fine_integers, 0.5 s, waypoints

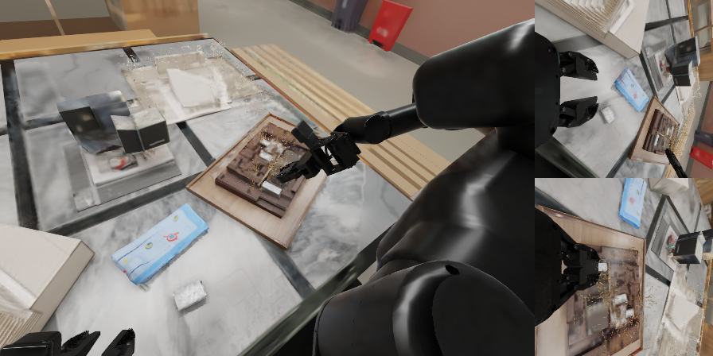R 416 -80 131, 54 26 -80, 43 -90 0, 0. L 244 490 152, 57 -35 -74, -53 -85 0, 40. Camera 59 337 732, 46 -46 -75, -58 -80 13
41586,-8008,13136,-27838,-6360,-9302,0,24370,49016,15206,26586,-7609,10179,3957

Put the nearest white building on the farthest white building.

41568,-8020,5464,-27849,-6395,-9303,4188,24389,49012,15204,26589,-7617,10173,4010
